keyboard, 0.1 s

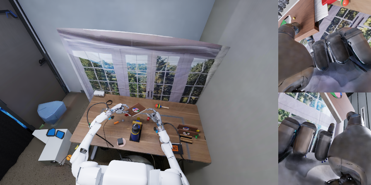R 108 907 626, -94 -27 21, -21 -4 -98, 34, tips -47 -146 227, -42 -189 227, -17 -148 123, 4 -150 118, 19 -160 112. L -68 953 672, 92 36 -18, 19 1 98, 9, tips -63 151 220, -64 169 221, -34 144 124, -13 145 122, 3 152 113. Camera 1280, 3 72 69, 100 -4 0

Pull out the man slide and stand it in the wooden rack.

R> z2 L> d13 r11 s4 k2 l4 x9
